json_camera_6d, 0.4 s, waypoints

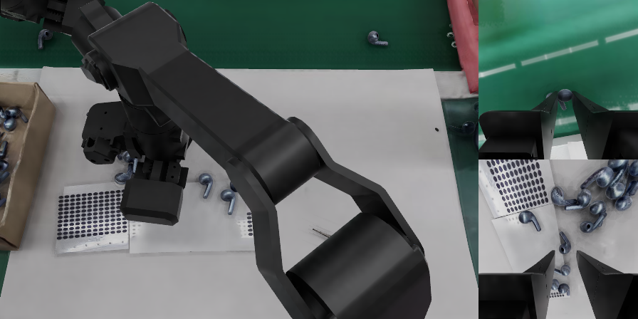R -84 12 628, 0 43 90, 13 -90 43, 27. L -277 -214 725, 0 -6 100, 96 26 1, 16. Camera 630, 0 -42 -91
{"right": {"position": [-0.084, 0.012, 0.628], "rotation": [-0.992, -0.116, 0.053, 0.127, -0.896, 0.426], "gripper": 0.027}, "left": {"position": [-0.277, -0.214, 0.725], "rotation": [0.264, -0.963, -0.056, 0.964, 0.264, 0.015], "gripper": 0.016}}

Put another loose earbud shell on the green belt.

{"right": {"position": [-0.084, 0.018, 0.641], "rotation": [-0.992, -0.111, 0.055, 0.124, -0.896, 0.427], "gripper": 0.027}, "left": {"position": [-0.277, -0.206, 0.745], "rotation": [0.264, -0.963, -0.055, 0.964, 0.264, 0.011], "gripper": 0.010}}
